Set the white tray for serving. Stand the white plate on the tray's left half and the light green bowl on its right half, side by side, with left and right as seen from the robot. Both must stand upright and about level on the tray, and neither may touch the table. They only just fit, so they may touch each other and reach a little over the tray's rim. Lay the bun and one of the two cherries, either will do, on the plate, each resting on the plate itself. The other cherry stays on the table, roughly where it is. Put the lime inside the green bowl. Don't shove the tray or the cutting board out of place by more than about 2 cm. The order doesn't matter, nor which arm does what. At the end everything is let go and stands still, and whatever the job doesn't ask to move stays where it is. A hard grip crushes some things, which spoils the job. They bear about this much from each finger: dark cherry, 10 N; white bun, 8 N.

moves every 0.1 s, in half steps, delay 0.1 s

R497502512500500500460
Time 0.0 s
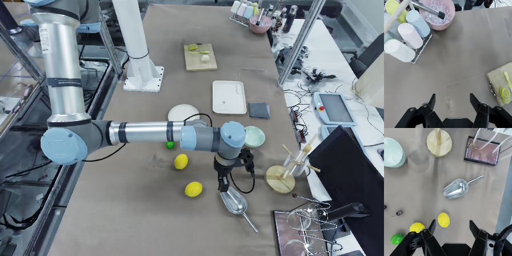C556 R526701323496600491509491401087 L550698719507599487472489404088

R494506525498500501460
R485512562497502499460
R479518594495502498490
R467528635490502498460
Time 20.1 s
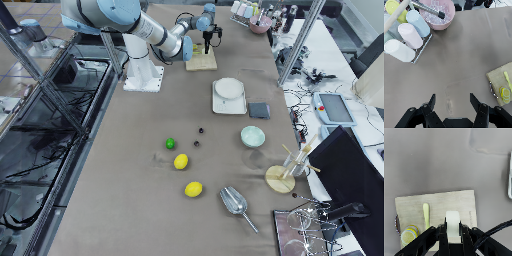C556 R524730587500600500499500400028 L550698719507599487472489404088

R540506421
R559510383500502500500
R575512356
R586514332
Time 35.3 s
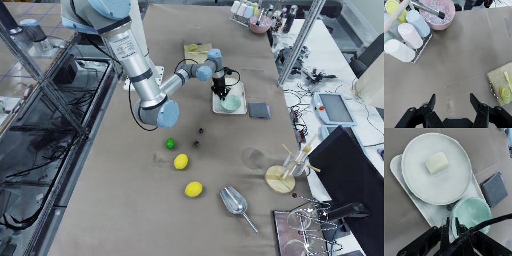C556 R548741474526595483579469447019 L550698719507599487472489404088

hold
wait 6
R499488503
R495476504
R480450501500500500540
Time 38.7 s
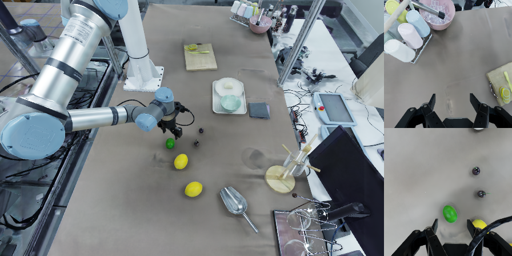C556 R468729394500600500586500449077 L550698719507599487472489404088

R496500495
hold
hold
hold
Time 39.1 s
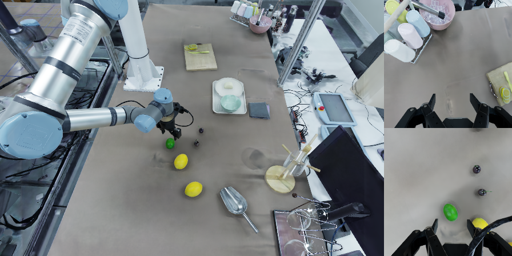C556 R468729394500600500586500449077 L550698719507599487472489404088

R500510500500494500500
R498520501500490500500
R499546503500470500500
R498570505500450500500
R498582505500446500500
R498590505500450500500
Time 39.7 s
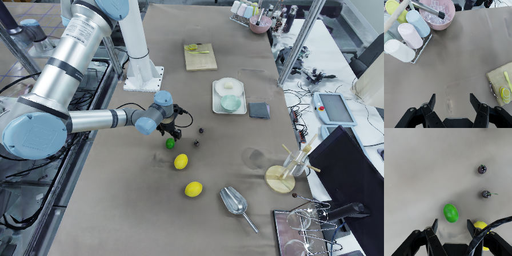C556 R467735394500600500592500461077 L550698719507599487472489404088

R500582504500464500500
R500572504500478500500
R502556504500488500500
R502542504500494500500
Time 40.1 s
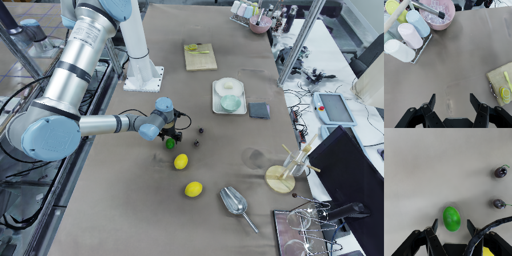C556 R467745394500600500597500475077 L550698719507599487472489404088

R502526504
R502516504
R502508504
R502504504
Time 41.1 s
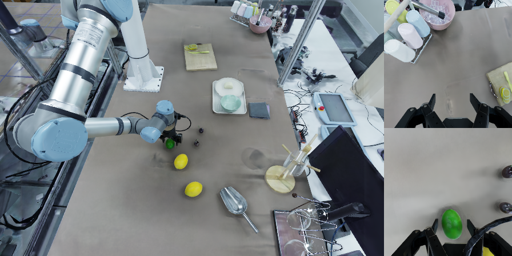C556 R467748394500600500597500476077 L550698719507599487472489404088

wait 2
R500500500500500500460
R500500500500500500460
R500500500500500500460
R500498500
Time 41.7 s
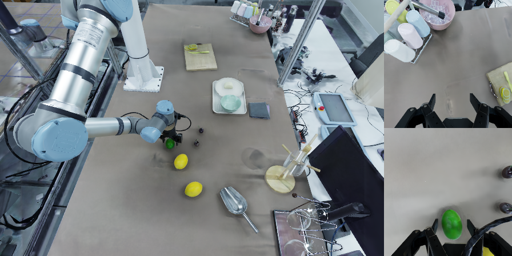C556 R467748394500600500597500476064 L550698719507599487472489404088

R500498500500500500460
R500498500500500500460
R500498500500500500460
R500498500500500500460
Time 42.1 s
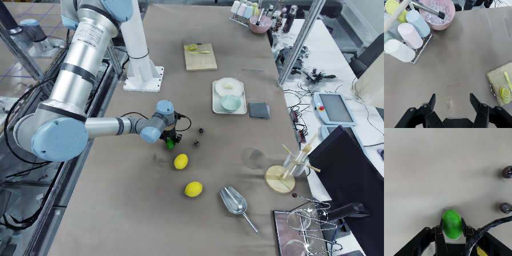C556 R467748394500600500597500476047 L550698719507599487472489404088

R499486498500500500460
R499474498
R503436501
R506404504
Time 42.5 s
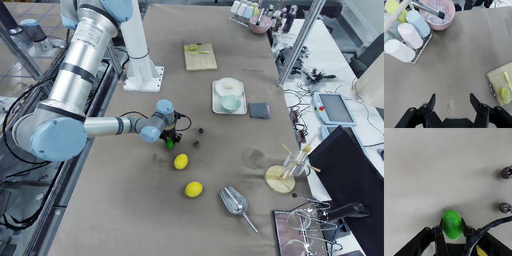C556 R467746394500600500597500476047 L550698719507599487472489404088

R541386531
R577378559
R616402589500502500490
R645428613
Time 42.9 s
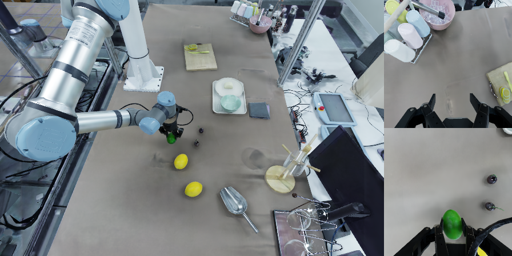C556 R473733399500600500597500476047 L550698719507599487472489404088

R665454627500504500490
R676474636500506500490
R682484639500506500490
R684492640500506500490
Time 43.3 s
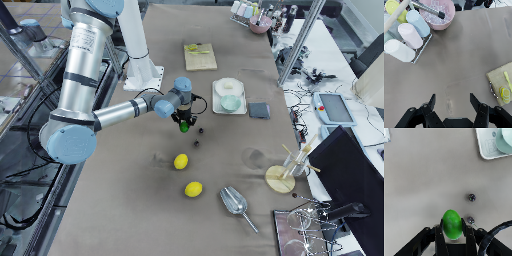C556 R493728414500600500597500474047 L550698719507599487472489404088

R684494640500506500490
R685494642500506500490
R685494642500506500490
R685494642500506500490
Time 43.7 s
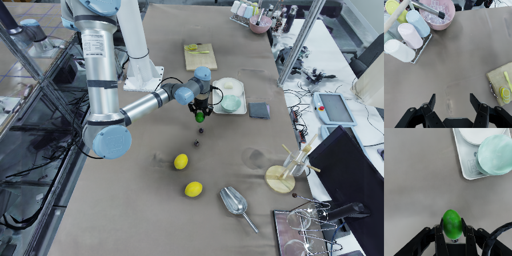C556 R515728431500600500596500472047 L550698719507599487472489404088

R685494642500506500490
R685494642500506500490
R678496637
R671496631
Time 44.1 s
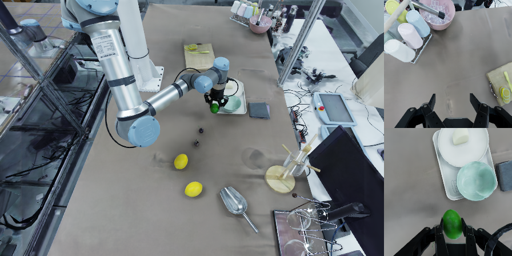C556 R537727448500600500595500470047 L550698719507599487472489404088

R648496615500504500490
R629496598
R598496575
R571496555
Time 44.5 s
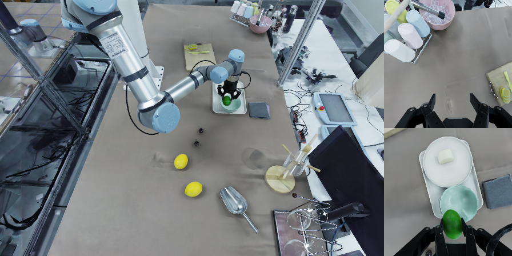C556 R554727461500600500595500469047 L550698719507599487472489404088

R546498536
R527498520
R516500510
R510500506
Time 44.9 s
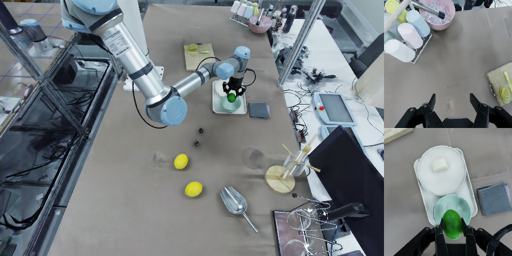C556 R559727465500600500595500468047 L550698719507599487472489404088

R506500504
R504500503
hold
hold
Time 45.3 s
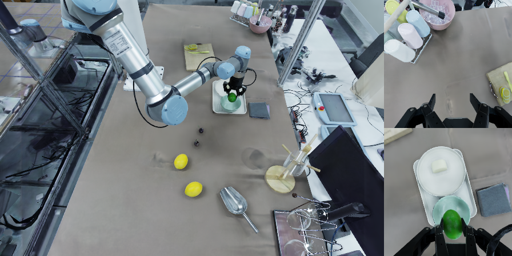C556 R560727465500600500595500468047 L550698719507599487472489404088

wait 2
R500508500
R500516500
R500538500
R498558501
R497572504
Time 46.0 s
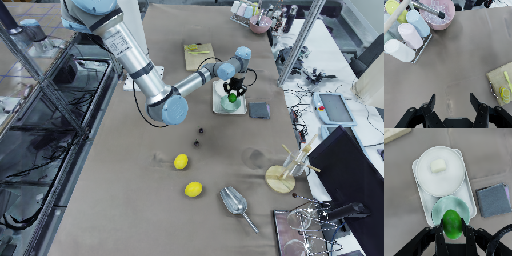C556 R561729465500600500595500468047 L550698719507599487472489404088

R496582502
R496578502
R496574502
R496564502
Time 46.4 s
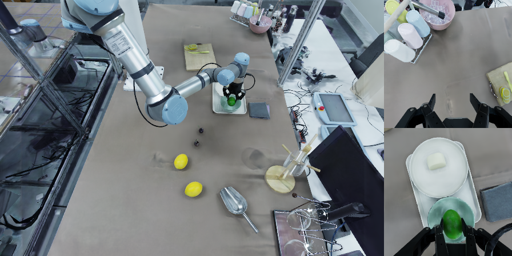C556 R561738465500600500595500468047 L550698719507599487472489404088

R496554502
R496542502
R496532502
R496520502
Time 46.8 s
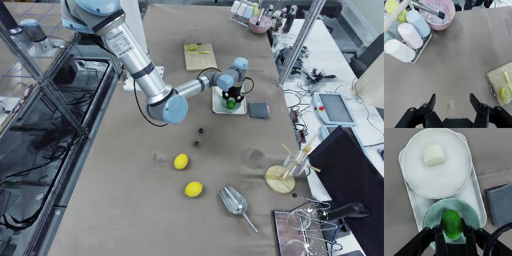C556 R561744465500600500595500468047 L550698719507599487472489404088

R497514504
R497508504500500500517
R497506504500500500517
R496504502500500500517
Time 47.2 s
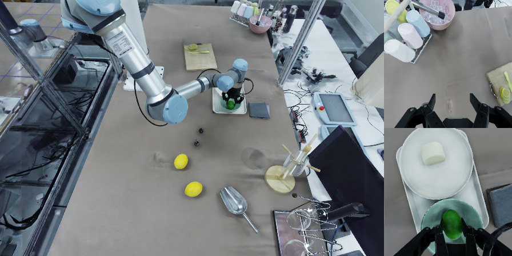C556 R561745465500600500595500468047 L550698719507599487472489404088

R496504502500500500517
R496504502500500500515
R498502501
R497502499
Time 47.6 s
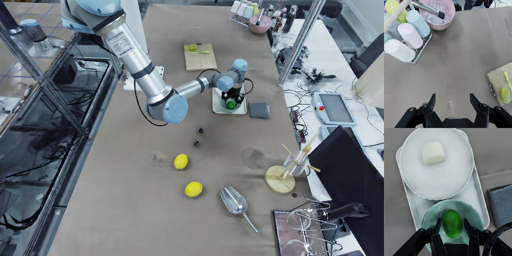C556 R560746466500600500595500468064 L550698719507599487472489404088

hold
hold
hold
hold
hold
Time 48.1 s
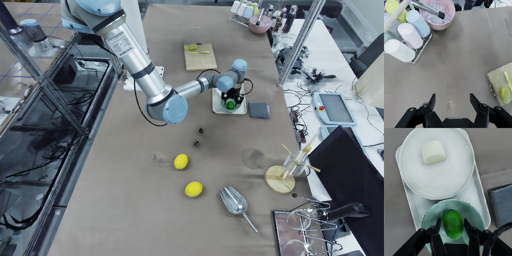C556 R560746466500600500595500468064 L550698719507599487472489404088

hold
R501488502
R501476502
R498446496500500500486
R496416491500500500486
R465402459500500500486
R435396429
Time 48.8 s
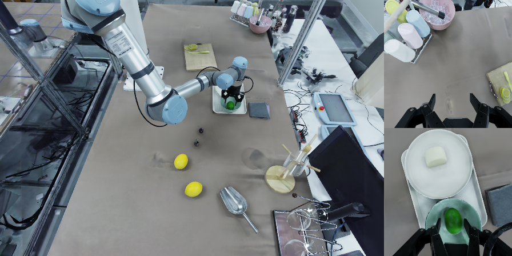C556 R559739465500600500595500468052 L550698719507599487472489404088

R402418396
R377440373
R364464359500498500500
R356478352
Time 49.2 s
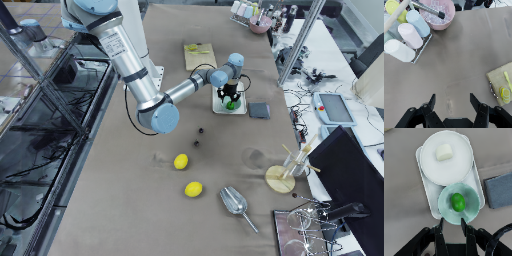C556 R547730453500600500595500468049 L550698719507599487472489404088

R352488347
R350492348
R358496355500498500500
R365500365
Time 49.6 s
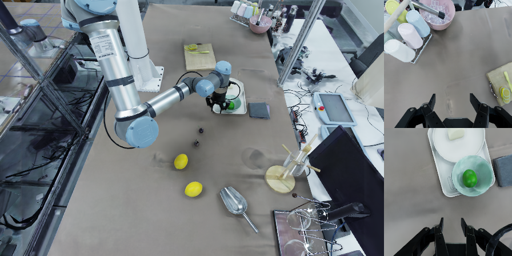C556 R529729434500600500595500469049 L550698719507599487472489404088

R385506384
R402512403
R432518433
R454522455
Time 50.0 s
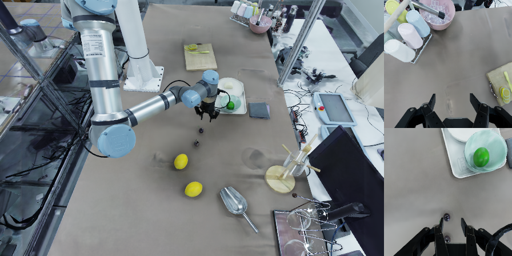C556 R516730421500600500595500470049 L550698719507599487472489404088

R475520474
R488514488
R495508494
R498506496
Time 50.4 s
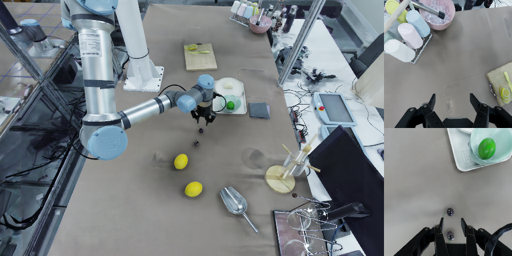C556 R513732418500600500595500470049 L550698719507599487472489404088

R498504496
R499504498
hold
hold
hold
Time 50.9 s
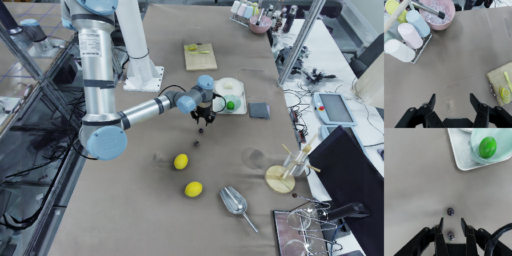C556 R513732418500600500595500470049 L550698719507599487472489404088

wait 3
R501508502500498500500
R499518503
R498544505500496500500
R496566506500494500500
R498578505
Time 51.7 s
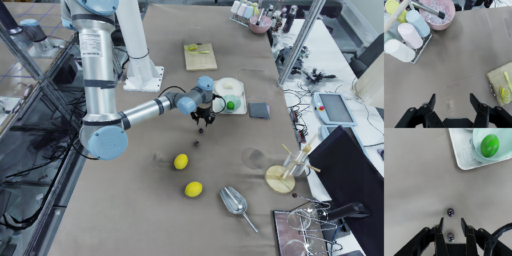C556 R513736418500600500596500471049 L550698719507599487472489404088

R498584505
R499578503
R499568503
R499552503
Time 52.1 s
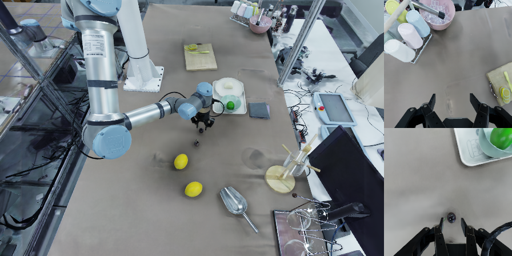C556 R512745418500600500596500472049 L550698719507599487472489404088

R501538502
R500524500
R500514500
R500508500
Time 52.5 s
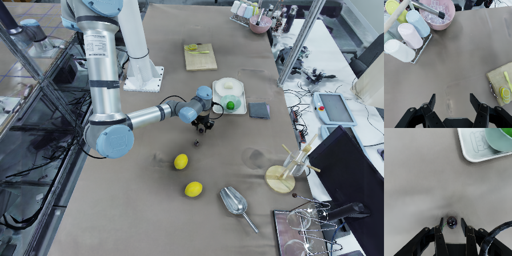C556 R512750418500600500596500472049 L550698719507599487472489404088

hold
hold
hold
hold
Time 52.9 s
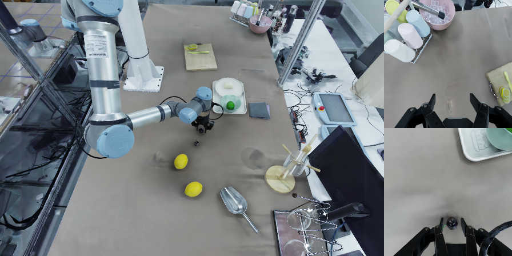C556 R512750418500600500596500472049 L550698719507599487472489404088

hold
R500500500500498500479
R500500500500498500479
R500500500500498500479
hold
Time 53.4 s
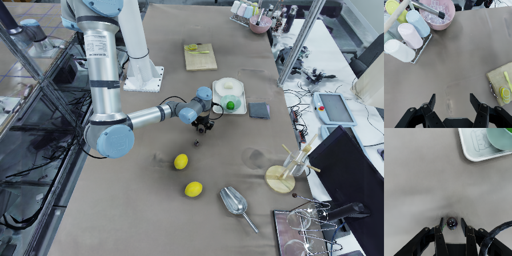C556 R512750418500600500596500473037 L550698719507599487472489404088

R500498500500500500491
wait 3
R500488500
R500478500
R500448500
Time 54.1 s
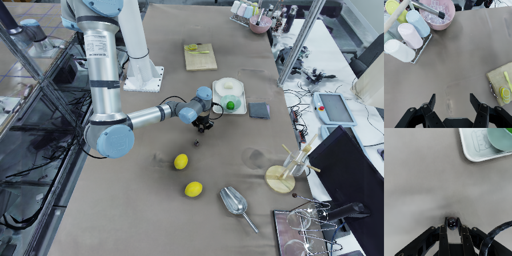C556 R512750419500600500596500473028 L550698719507599487472489404088

R500422500
R500400500
R499386498
R499398498
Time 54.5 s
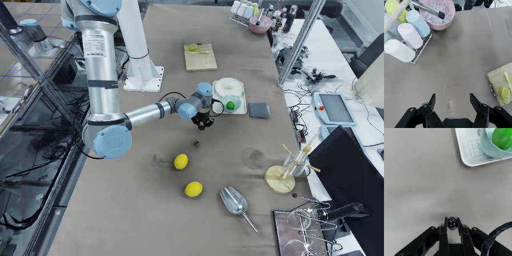C556 R512740419500600500596500473028 L550698719507599487472489404088

R499416498
R499444498
R499466498
R501482497
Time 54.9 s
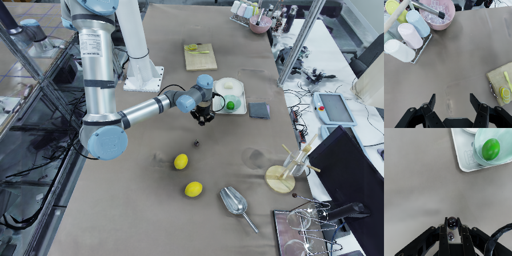C556 R512731419500600500596500473028 L550698719507599487472489404088

R501492497
R502496499
hold
hold
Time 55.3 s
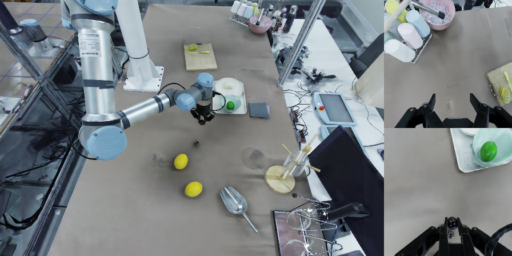C556 R512729418500600500596500473028 L550698719507599487472489404088

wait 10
R507500510
R513500523
R535498554
R553498583
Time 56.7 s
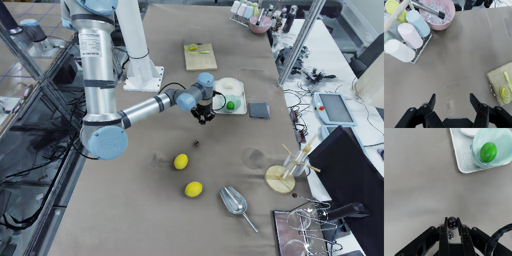C556 R513730420500600500596500473028 L550698719507599487472489404088

R578498622
R597498651500502500500
R611496673
R620496686500504500500
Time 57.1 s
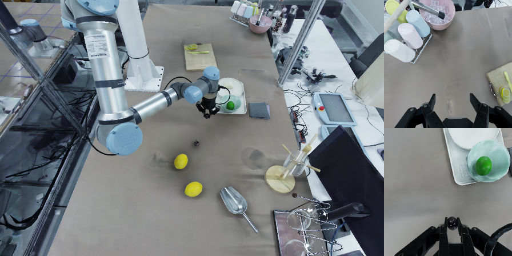C556 R523730435500600500596500473028 L550698719507599487472489404088

R624494694
R626494699
R626494699500504500500
R627494701
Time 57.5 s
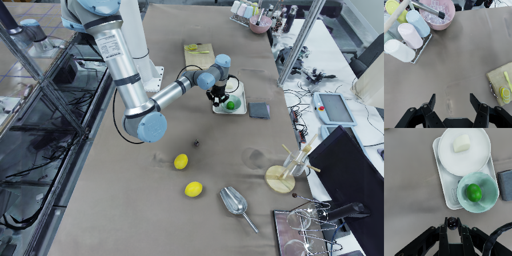C556 R538729458500600500596500471028 L550698719507599487472489404088

R621494693
R617494686500504500500
R602494662
R590494641
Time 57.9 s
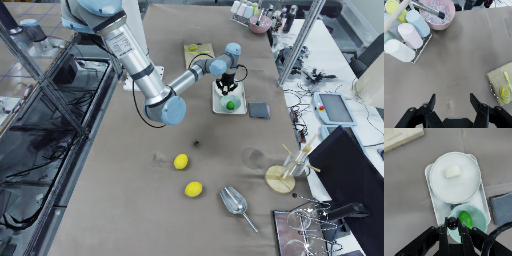C556 R553729481500600500595500470028 L550698719507599487472489404088

R567496608
R549496579
R530498550
R518498529
